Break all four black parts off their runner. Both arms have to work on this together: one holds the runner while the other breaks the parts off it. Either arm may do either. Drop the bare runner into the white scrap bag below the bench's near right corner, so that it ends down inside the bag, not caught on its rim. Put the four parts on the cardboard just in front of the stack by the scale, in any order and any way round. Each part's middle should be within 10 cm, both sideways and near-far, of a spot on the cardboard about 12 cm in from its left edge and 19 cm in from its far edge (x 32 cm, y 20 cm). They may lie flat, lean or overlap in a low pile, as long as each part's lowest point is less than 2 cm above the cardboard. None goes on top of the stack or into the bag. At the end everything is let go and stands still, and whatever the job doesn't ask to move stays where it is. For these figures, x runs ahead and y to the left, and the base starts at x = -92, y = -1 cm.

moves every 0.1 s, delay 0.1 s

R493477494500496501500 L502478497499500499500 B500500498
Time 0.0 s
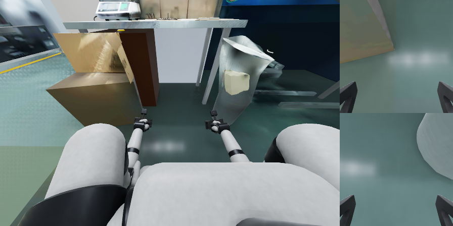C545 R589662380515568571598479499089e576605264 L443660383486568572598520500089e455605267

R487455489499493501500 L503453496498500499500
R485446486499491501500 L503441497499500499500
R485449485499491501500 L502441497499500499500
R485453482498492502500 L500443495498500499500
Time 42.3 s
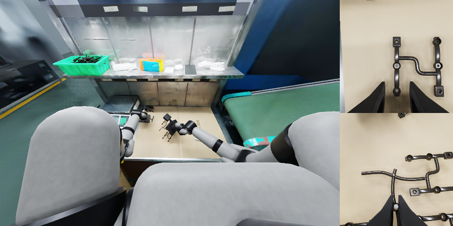C546 R492655360440568542559501581005e574597277 L448664390506584554599500489029e450588287

L502498502
L503498501
L503499501
hold
L501498501
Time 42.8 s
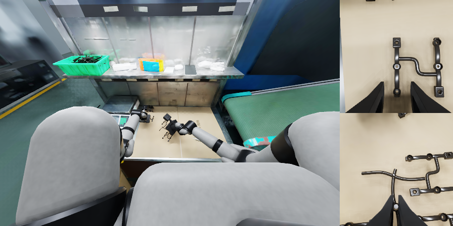C546 R492655360440568542559501581005e574597277 L448664390506584554599500489029e450588287

hold
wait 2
L503486492500501500500
L506472484501503500500
L510476476501505501500
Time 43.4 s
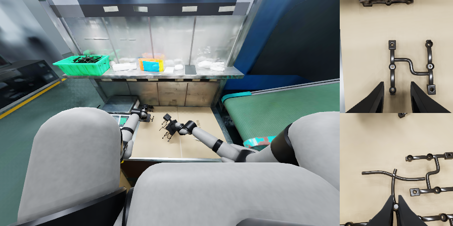C546 R492655360440568542559501581005e574597277 L451656389508582556599499486029e447590283

L511491467500506501500
L513500468499506500500
L513502467498506501500
L516497467500507501500
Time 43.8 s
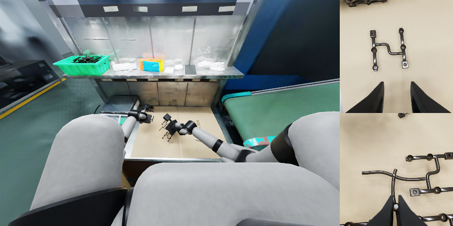C546 R492655360440568542559501581005e574597277 L455653378513582556597500477029e440594271

L519495468501508501500
L516501464500507501500
L516503462499507501500
L515502463499507501500
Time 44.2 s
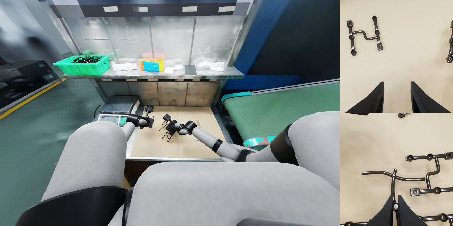C546 R492655360440568542559501581005e574597277 L464649366520580557594501466029e435595261

L513502464500507501500
L513503462500506500500
L512504463500506500500e492500470
L514503467501504501500
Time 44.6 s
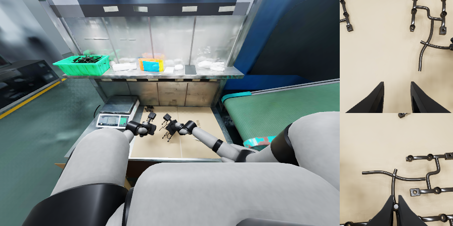C546 R492655360440568542559501581005e574597277 L470650352526580554590500457029e431595251

L517501470501504501500
L517501472501503500500
L509502483
L510503487
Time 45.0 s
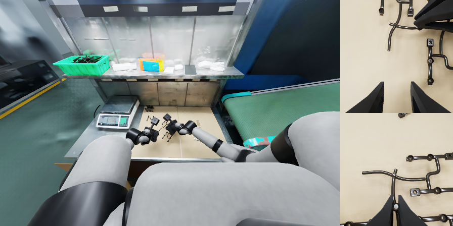C546 R492655360440568542559501581005e574597277 L476651342528579554588501453029e430596243

L512501488
L514499488
L512501489
L509501491
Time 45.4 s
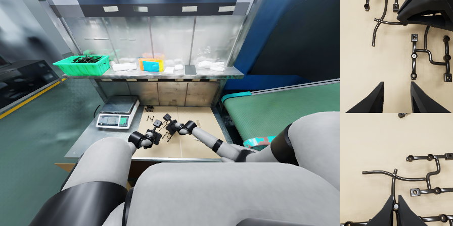C546 R492655360440568542559501581005e574597277 L480651339528579555588501453029e431597241

L507500493
L507500493
L507500493
L507500493
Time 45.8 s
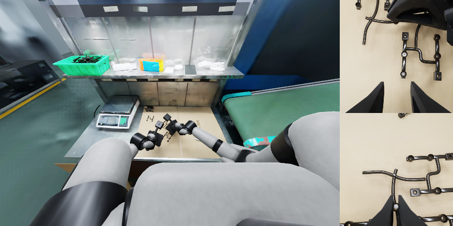C546 R492655360440568542559501581005e574597277 L483651337528579555588501453029e432598240

L505501494e508505494
L504500495e507504494
L504500496
L501499498
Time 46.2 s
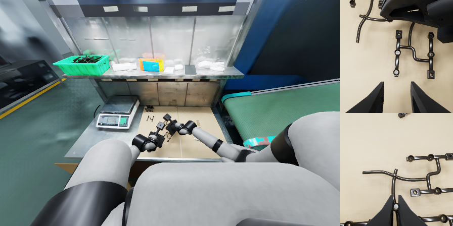C546 R492655360440568542559501581005e574597277 L484651336527579555588502453029e434599238

L501499498
L501499498
L502499498
L501500498
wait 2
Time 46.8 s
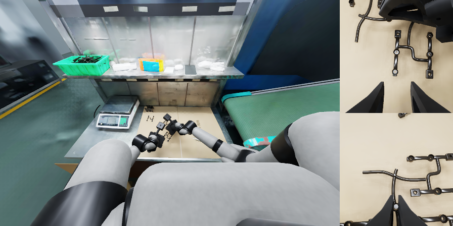C546 R492655360440568542559501581005e574597277 L484651336527579555588502453029e434599239

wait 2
L502505504500502500500
L502510508499503499500
L502511509499503499500
L501504508
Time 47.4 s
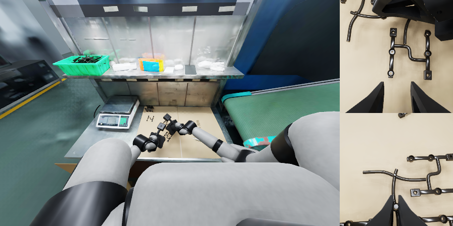C546 R492655360440568542559501581005e574597277 L485654337530580552587500450029e434599240

L503503506501502499500
L503505506
L501506506500502500500
L503505505
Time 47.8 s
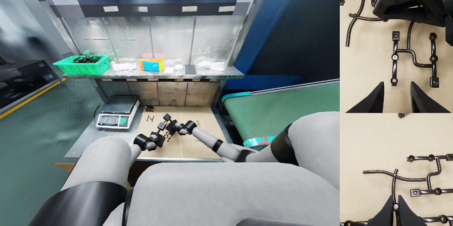C546 R492655360440568542559501581005e574597277 L486657338531580552586499449029e434599242

L502505506501502499500
L502505506
L501503504
L501500503500501500471
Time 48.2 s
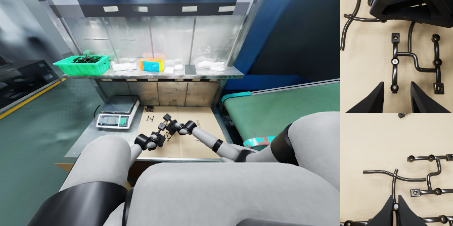C546 R492655360440568542559501581005e574597277 L486659340533579552585499448029e434599244

L502499501500501500471
L500500501500501500486
L502500500500500499494
L502500500500500499494
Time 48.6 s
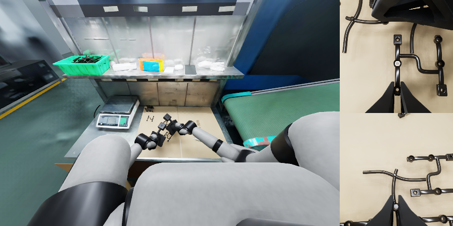C546 R492655360440568543559501581005e574597277 L486659341533579552585500447007e434599244

L501500500500500500494
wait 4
L501498500497500495494
L501497499495500491494
R499498500 L502495499493501488494
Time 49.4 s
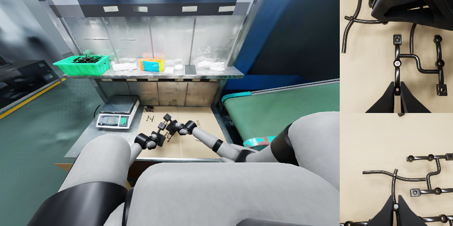C546 R492655360441569542559501581005e574597277 L487659341537579549585493447007e434599245

R499498500 L501494499492501488494
R499498500 L501493499493501489494
R499498500 L500492499494500491494
R499498500 L497494497497500496494
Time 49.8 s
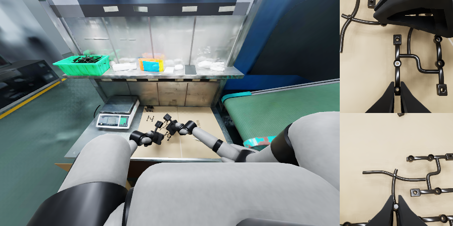C546 R492655360441568543559501581005e574597277 L489657340551576540581473448007e433598245

L490495499501499502494
L490497497502500504494
L490497496502500504494e491492495
L488497498502499505494
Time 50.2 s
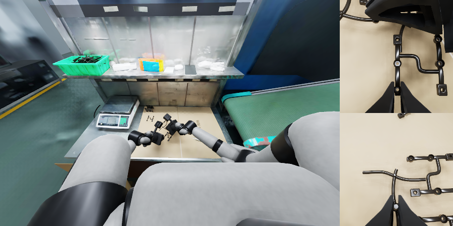C546 R492655360440568543559501581005e574597277 L486656338549577541582475448007e432598244

L492496500502499503494
L495497501
L494498502
L494497503
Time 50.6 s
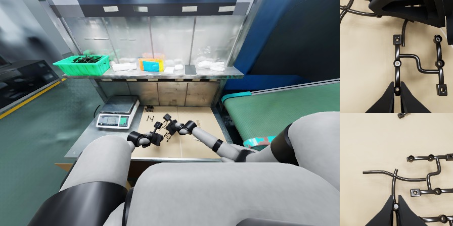C546 R492655360440568543559501581005e574597277 L486656338548577541582477448007e431597244

L494497503
L494497503
L497498502
L499498501
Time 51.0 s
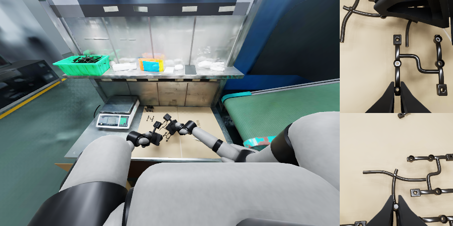C546 R492655360440568543559501581005e574597277 L485656338547577542583478448007e430596244

L499499501
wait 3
L486497507503500505494
L472495514506500510494
L468494516507499512494
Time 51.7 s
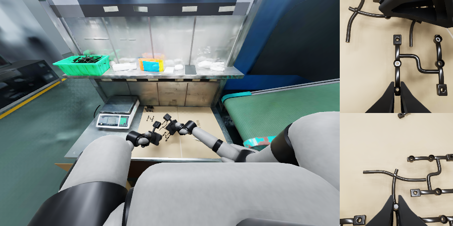C546 R492655360440568543559501581005e574597277 L480656340542579545584485448007e429596244

L474494523505497509494
L478496528504495507494
L479496530503495506494
L487497531501494502494
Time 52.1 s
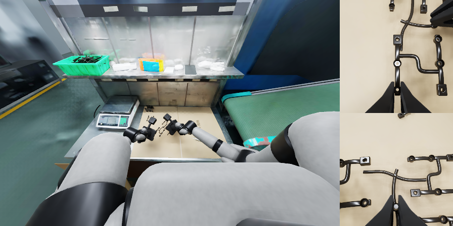C546 R492655360440568543559501581005e574597277 L469653351530579553588498452007e429594249

L491499533500492501494
L494499535500492500494
L498499524500495500494
L500501525500493500494
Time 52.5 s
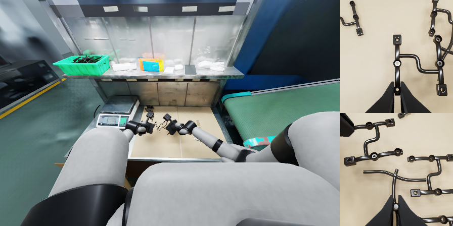C546 R492655360440568543559501581005e574597277 L464653364524579557593500462007e435597258

L501505530499490500494
L503506535498489500494
L506499523500495500494
L510501521500495500494
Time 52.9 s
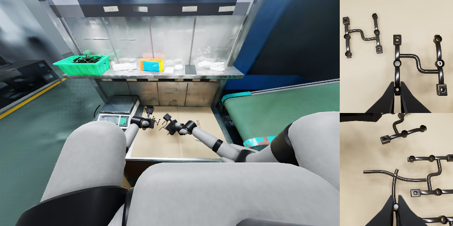C546 R492655360440568543559501581005e574597277 L463655375515579559597500475007e443598267

L509509521499493500494
L513509522499493499494
L512502521501495499494
L508499513
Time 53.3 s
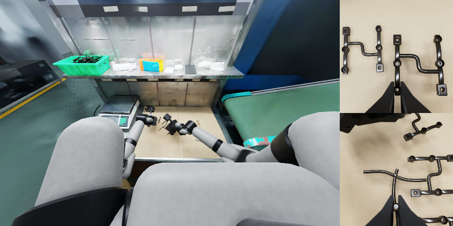C546 R492655360440568543559501581005e574597277 L465659383509580559599500485007e450599274

L506502508500499500494e513501506
L503506507e514501506
L507507506500499499494
L507505506
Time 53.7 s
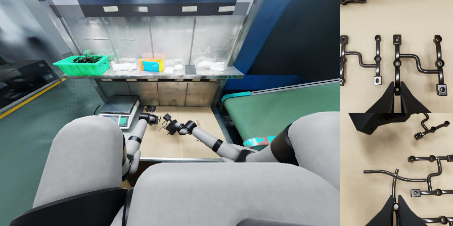C546 R492655360440568543559501581005e574597277 L466661385507580560599501487007e455599277

L504503507
L502502508
L504502507500499499494
L505501506
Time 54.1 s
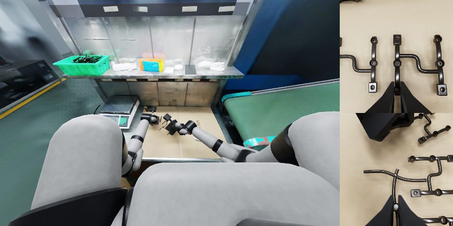C546 R492655360440568543559501581005e574597277 L466664387506580560599501489007e457598279

L504500504500500499524
L502498503500501500524
L502498502500501500518
L502498501
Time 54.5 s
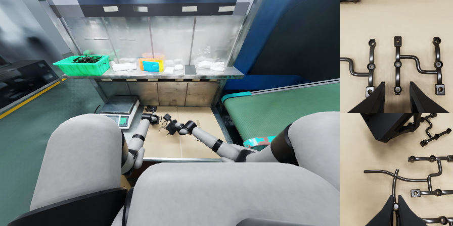C546 R492655360440568543559501581005e574597277 L467664388506580560599501489029e458598280

L503499501
L503499501
L502499501
L502498500
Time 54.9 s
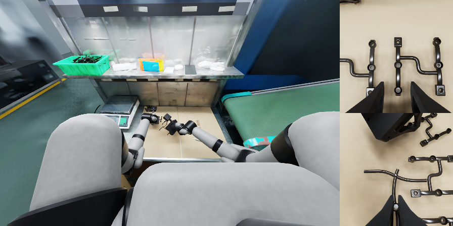C546 R492655360440568543559501581005e574597277 L467664388507580560599500489029e458598280

L502499500
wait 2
R496499494504501497496 L503485494499502500500
R494499488508502495496 L504471489499504500500
R494501487505501496496 L502477491500504501500
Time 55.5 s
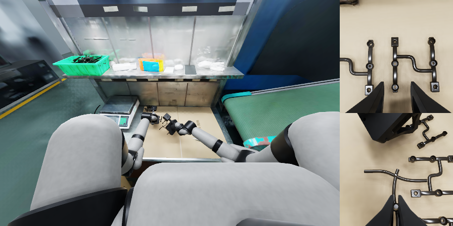C546 R490653359443567548560494580005e574598276 L468657387509580559599499486029e456598279

R497505487505502495496 L505487485497508503500
R498503488509503493496 L512491474493513503500
R491500483510502494496 L517485474494517502500
R491502480508503494496 L516484476495517503500
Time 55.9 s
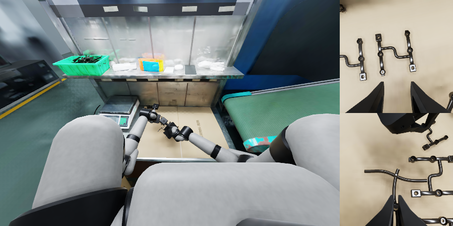C546 R488654354449565556561481577005e573600272 L473651380516583553595501469029e449597276

R496500490505502496497 L508492485496510502500
R495498492505501497497e491509486 L507492487497509501500
R495497493507502496496e489511483 L510491484496512502500
R492500487505502497496 L512491482496512502500
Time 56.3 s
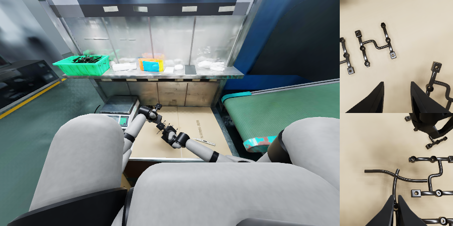C546 R486654350455563564562470573005e571603268 L478648373522586545589501454029e443593275

R495502491502501498497 L505493491498506501500
R498499496503501498497 L503495492498505501500
R498498497504502497497e490508485 L506497489497506501500
R497499496503501497496e488509482 L507495490497506501500
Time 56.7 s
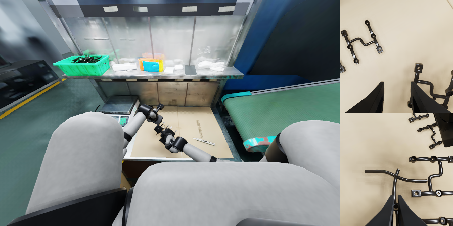C546 R485654348459561568562463570005e568605264 L480646370525588541584501446029e439590276

R495501492500501499497 L505495493498505501500
R498500496501501499497 L505495493498505501500
R498498498503501499497 L505496492498505500500
R498497498503501499497e491505487 L504496492498504500500
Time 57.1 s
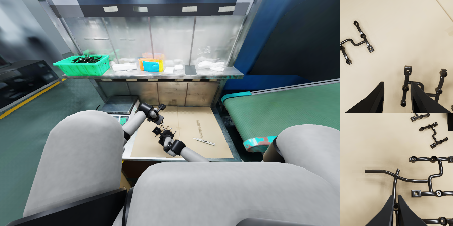C546 R484654346461560569562462568005e565608259 L482644368527589537580501440029e437587276

R496499495502500499497e490506484 L503497493499504501500
R497501495 L503499494
R499499500 L501499497
R500497503
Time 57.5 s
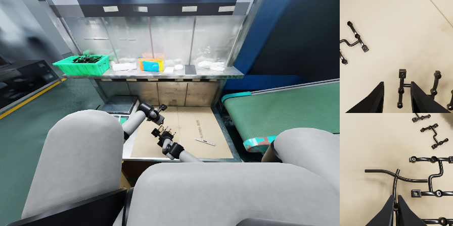C546 R483655343461560570562461568005e563609256 L483643366528589536578501438029e436586277

R500498502
R501498502 L501500498
R501498501 L501500498
R500498501 L501500498
